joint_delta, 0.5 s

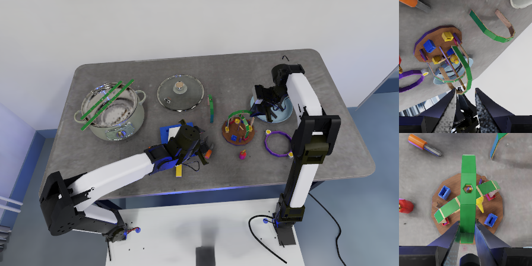R joints -2 113 103 -78 -31 -91, 388 -234 142, 1 51 -86, 100 -3 0, 13. L joints -58 84 60 -12 -17 -153, 275 -33 195, 65 -50 -58, 76 41 50, 20. Camera -118 -3 891, 50 -2 -87, -7 -100 -2

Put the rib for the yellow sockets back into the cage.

R500502469536502500487 L500500500500500500499
